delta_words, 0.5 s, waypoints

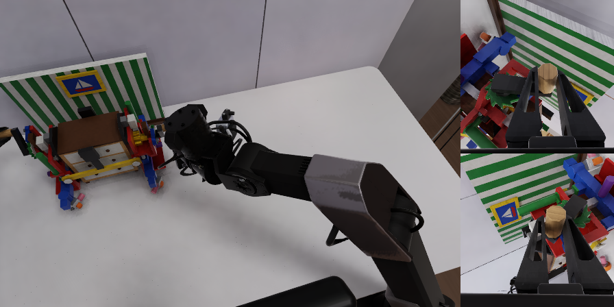R -127 497 368, -55 42 72, 12 89 -43, 15. L -463 499 353, 16 56 81, -15 -80 58, 15. Camera 663, 0 85 52, 100 0 0

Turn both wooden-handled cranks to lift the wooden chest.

R left 1 up 1 tipaway 1 tipright 1 close 15 L left 1 down 2 away 1 tipright 1 close 14
